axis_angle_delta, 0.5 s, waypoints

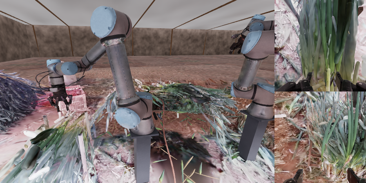R 375 -501 563, 49 0 -87, -4 100 -2, 88. L 182 944 230, -9 -3 -100, -1 100 -3, 51. Camera -711 627 628, 93 -19 -32, -20 -98 0

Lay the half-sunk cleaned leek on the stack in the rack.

left position: 12.2 -18.7 1.9; rotation: 0.12 -0.95 -0.28 1.4; gripper: 5.2
